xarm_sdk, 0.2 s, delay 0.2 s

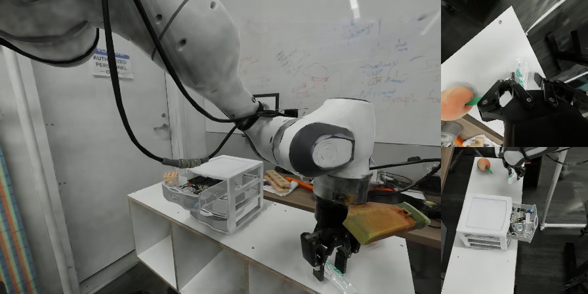R 618 -337 17, -3 1 -100, -83 55 3, 56. Camera 213 -385 361, 76 61 -20, 62 -78 -4
arm.set_servo_cartesian([617.9, -337.1, 16.6, 178.2, -0.3, -123.5])
arm.set_gripper_position(539)

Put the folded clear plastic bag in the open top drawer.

arm.set_servo_cartesian([622.1, -339.2, 14.4, 179.4, -0.1, -122.5])
arm.set_gripper_position(407)
